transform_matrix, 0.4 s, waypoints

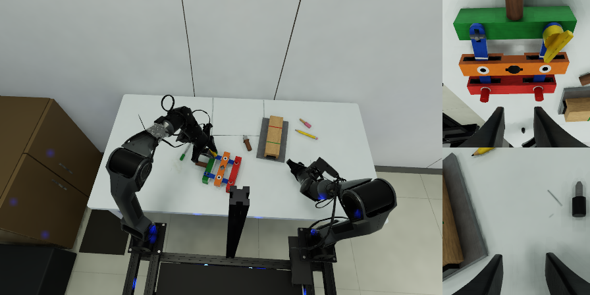R 274 -277 59, 67 -8 -74, -51 -77 -37, 37. L 289 83 148, -13 -48 -87, 96 -27 0, 25. Camera -179 21 1016, 49 3 -87, 4 -100 -1
right matrix: 0.540 -0.512 0.668 0.274 -0.629 -0.773 -0.084 -0.277 0.560 -0.374 -0.739 0.059; gripper: 0.037
left matrix: 0.240 0.962 -0.134 0.289 0.833 -0.275 -0.480 0.083 -0.498 0.003 -0.867 0.148; gripper: 0.025

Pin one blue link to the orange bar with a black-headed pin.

right matrix: 0.488 -0.636 0.598 0.266 -0.468 -0.769 -0.435 -0.321 0.736 -0.067 -0.673 0.048
left matrix: 0.240 0.962 -0.133 0.289 0.833 -0.274 -0.481 0.084 -0.499 0.004 -0.867 0.148; gripper: 0.026
